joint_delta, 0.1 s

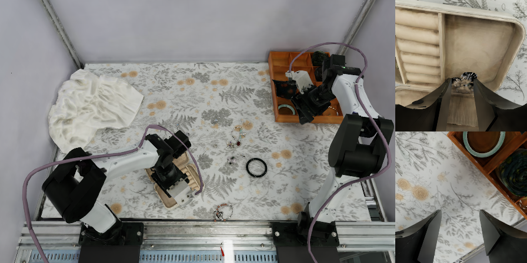R joints -10 108 90 -61 -17 -51, 382 -350 125, 25 25 -93, 67 -74 -2, 55. L joints -46 89 49 -50 16 95, 170 130 40, -16 -17 -97, -65 76 -3, 31. Camera -180 10 971, 51 2 -86, 1 -100 -2

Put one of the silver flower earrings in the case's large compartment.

R500500500500500500501 L497517483508522498495
